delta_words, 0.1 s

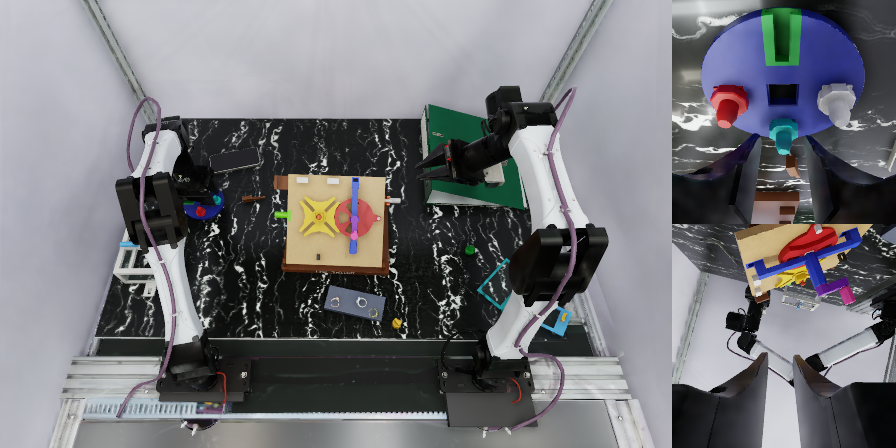R 178 688 533, -60 78 16, 6 24 -97, 20. L -349 933 644, 1 100 0, 1 0 100, 37. Camera 968, -1 86 51, 100 1 0

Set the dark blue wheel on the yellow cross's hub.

R right 0 tipaway 0 L right 2 down 10 tipaway 0 open 1
